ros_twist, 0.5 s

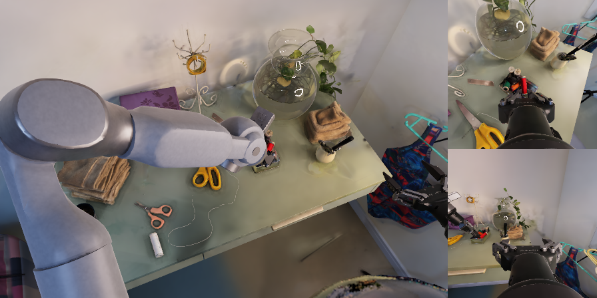R 422 -341 129, 93 26 -26, 27 -96 0, 102. L 518 -31 29, 40 -30 -86, -60 -80 -1, 17. Camera 38 94 846, 52 -2 -85, -3 -100 0

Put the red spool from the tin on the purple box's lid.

right_twist: {linear: {x: 0.000, y: 0.000, z: 0.000}, angular: {x: 0.00, y: 0.00, z: 0.00}}
right_gripper: {position: 0.102}
left_twist: {linear: {x: -0.014, y: 0.009, z: 0.053}, angular: {x: 0.00, y: 0.00, z: 0.00}}
left_gripper: {position: 0.000}
